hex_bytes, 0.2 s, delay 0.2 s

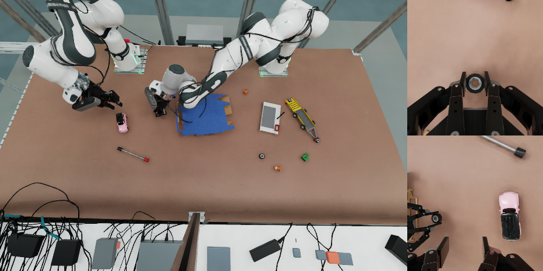R -452 737 411, 33 94 -1, -93 33 -14, 50. L -287 885 443, -49 84 -21, -44 -3 90, 32. Camera 932, 1 95 32, 100 -1 0

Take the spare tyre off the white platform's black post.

8008008008008008006EC7FB7F7804804806809FFE
